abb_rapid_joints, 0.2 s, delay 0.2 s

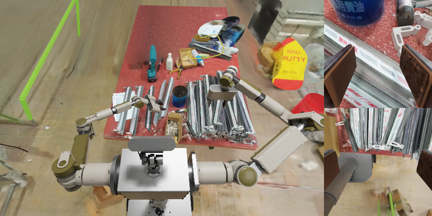R joints 25 38 -104 -70 -105 -125, 433 -375 373, 1 0 -100, -2 -100 0, 84. L joints 19 79 -68 -88 37 19, 615 -41 81, 24 -65 -72, -94 -35 1, 48. Camera -173 -36 1279, 54 0 -84, -1 -100 -1
T_ROB_R: MoveAbsJ [24.9,38.0,-104.2,-70.4,-104.5,-124.6], vmax, fine, tool0;
T_ROB_R: g_MoveTo 84.0;
T_ROB_L: MoveAbsJ [19.1,78.7,-67.6,-87.7,36.9,19.2], vmax, fine, tool0;
T_ROB_L: g_MoveTo 47.6;

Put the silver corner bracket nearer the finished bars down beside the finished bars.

T_ROB_L: MoveAbsJ [17.4,86.2,-52.2,-110.2,44.2,50.0], vmax, fine, tool0;
T_ROB_L: g_MoveTo 53.1;
